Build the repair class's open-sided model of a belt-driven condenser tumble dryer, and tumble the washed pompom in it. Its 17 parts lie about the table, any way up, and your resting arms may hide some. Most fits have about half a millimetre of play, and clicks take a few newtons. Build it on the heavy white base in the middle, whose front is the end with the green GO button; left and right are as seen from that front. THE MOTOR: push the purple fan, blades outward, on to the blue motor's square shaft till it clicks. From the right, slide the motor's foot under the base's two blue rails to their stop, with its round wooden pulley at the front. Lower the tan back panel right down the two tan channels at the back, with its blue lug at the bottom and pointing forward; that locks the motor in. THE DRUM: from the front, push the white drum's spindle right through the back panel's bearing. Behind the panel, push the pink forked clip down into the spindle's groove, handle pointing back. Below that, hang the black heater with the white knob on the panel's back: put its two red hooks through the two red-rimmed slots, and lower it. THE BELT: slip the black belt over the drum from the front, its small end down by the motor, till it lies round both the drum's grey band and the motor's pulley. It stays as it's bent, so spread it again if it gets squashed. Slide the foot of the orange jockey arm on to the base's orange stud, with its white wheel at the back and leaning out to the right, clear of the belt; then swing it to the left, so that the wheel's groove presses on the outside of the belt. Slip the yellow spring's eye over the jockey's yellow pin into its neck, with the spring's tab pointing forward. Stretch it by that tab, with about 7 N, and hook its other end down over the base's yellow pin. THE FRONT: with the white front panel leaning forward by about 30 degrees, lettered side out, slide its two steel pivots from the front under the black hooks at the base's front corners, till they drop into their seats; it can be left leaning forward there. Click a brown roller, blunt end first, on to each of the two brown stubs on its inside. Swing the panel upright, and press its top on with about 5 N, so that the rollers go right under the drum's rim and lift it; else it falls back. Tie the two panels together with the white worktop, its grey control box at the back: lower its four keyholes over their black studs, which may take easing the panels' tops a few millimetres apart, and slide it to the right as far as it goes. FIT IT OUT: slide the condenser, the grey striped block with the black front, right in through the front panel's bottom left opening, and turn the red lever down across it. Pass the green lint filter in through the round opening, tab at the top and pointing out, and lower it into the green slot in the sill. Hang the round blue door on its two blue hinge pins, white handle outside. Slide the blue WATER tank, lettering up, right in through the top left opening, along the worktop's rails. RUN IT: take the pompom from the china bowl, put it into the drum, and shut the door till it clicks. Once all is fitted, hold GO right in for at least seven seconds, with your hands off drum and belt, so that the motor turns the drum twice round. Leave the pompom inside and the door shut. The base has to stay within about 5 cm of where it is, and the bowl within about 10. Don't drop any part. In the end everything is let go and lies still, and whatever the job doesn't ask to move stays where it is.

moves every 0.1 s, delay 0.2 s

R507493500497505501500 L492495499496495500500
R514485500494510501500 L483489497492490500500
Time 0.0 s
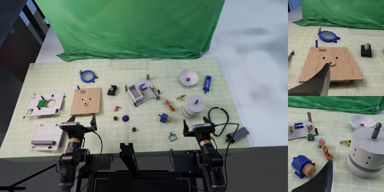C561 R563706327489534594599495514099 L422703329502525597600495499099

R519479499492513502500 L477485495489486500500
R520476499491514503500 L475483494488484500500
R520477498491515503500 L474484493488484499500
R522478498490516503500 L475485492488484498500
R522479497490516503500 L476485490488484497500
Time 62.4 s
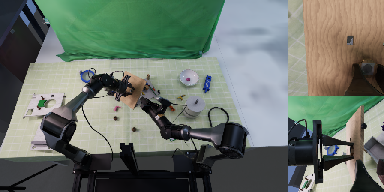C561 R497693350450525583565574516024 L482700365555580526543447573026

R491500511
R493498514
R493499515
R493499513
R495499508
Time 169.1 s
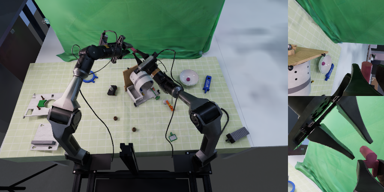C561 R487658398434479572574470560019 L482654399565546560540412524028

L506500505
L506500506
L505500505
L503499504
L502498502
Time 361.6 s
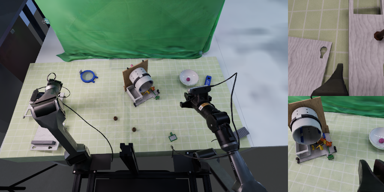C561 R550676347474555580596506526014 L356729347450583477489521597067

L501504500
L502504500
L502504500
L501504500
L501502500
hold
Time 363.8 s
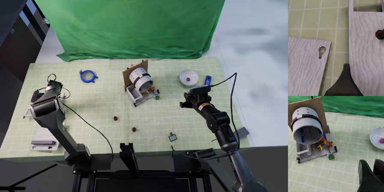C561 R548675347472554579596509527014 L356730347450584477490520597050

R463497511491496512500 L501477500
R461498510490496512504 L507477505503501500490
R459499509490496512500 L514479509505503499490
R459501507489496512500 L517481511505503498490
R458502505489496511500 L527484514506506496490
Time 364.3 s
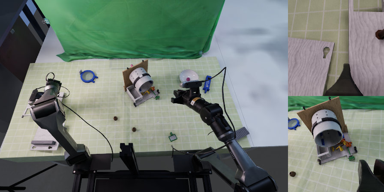C561 R534675350459558570591526532016 L358725347451584478491520598050

R456503504488497511500 L535486516507508494490
R455504503488497511500 L540488517509509493490
R455503501488497510500 L543490517509509493490
R454504499488497509500 L544491517510510493490
R454505497487497509500 L545491517510510492490
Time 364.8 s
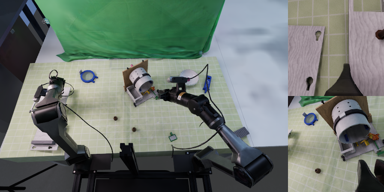C561 R516678351447563557585544530017 L370722352456589489501512599050

R455507494487497508500 L546491516511511492490
R455507493487497508500 L547491515511511491490
R455508491487497507500 L547492514511511491490
R456509489487498506500 L548491512510511491490
R456509488487498505500 L548491510510511491490
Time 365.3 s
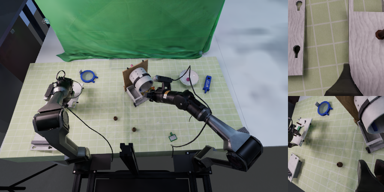C561 R498681348438566543578558524017 L388720356466594505514500599050

R457510487487498505500 L549490509511511491490
R458511485487498505500 L549490506511511490490
R459512483487498504500 L549490505511511490490
R459512482487498504500 L549489504510511489490
R472507488491499502500 L549489502510510489490
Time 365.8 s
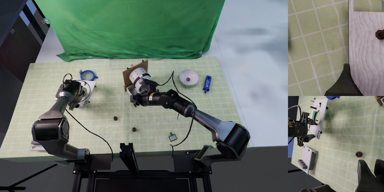C561 R482686342433568529574566515017 L407718357480596519526487596050

R485503494495499501500 L549488500511510489490
R493500499 L549488499511510489490
R496500500 L548487497511511488490
R497501500 L548486495510511488490
R498502500 L549486494510511488490
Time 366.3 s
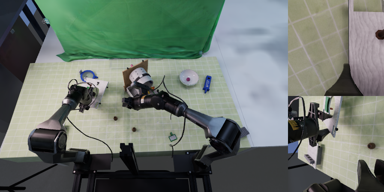C561 R475688338431569524572569511017 L425716355496595530535473590050

R498502500 L534488498508507491490
L533487496508507491490
L536486492509508489490
L541485489509509488490
L533486493508507490490
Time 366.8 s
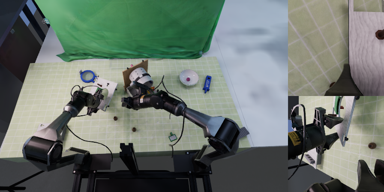C561 R474688338431569523572568511017 L439714351511592536540462584050

L528487495507507491490
L524487495507506492490
L523487495507506492490
L520488496506505493490
L518488497506504494490
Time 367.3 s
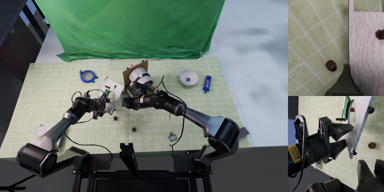C561 R474688338431569523572568511017 L449712346524589539542454578050

L516488498506504495490
L514489499506503495490
L513489500505502495490
L513489500505502494490
L513489500505502494490
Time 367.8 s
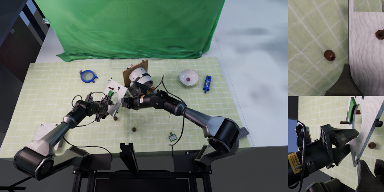C561 R474688338431569523572568511017 L453711343529587540543450575050

L511489502505502496490
L508490503505502497490
L506490504504501497490
L505490505504501498490
L505490505504501498490
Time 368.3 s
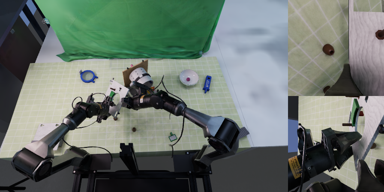C561 R474688338431569523572568511017 L455711342532586541542449575050

L505490505504501498490
L505491505504501498490
L504492504503501498490
L503494503
L502497501
hold
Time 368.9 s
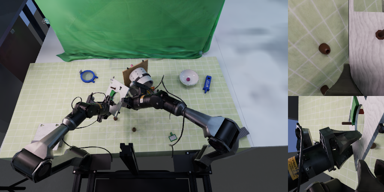C561 R474688338431569523572568511017 L457709343534584543542446573050

hold
hold
R495506501
R489511503500500501500
R490510504
R490509505
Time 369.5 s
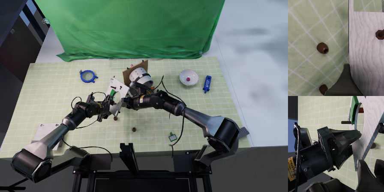C561 R473690339432570522573568510017 L457708343534584543542445573050

R490508504
R490508504501501502500
R491506504
R492504504
R493504503
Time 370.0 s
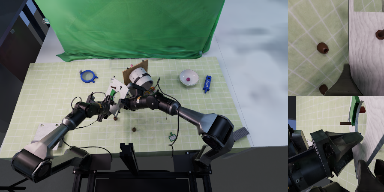C561 R470694340431569522572569510017 L457708343534584543542445573050

R494502503
R494502503
R493502503
R494501503
R496500502
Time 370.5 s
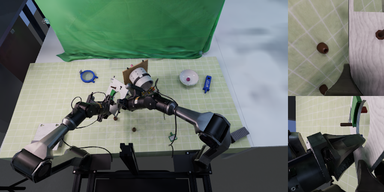C561 R468696341431569522572569509017 L457708343534584543542445573050

R498499502
R498498502
R499498501
R499498501
R499498501
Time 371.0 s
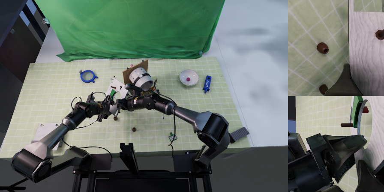C561 R467697341431569522572569510017 L457708343534584543542445573050

hold
hold
hold
R500500500500500500483
R500500500500500500483
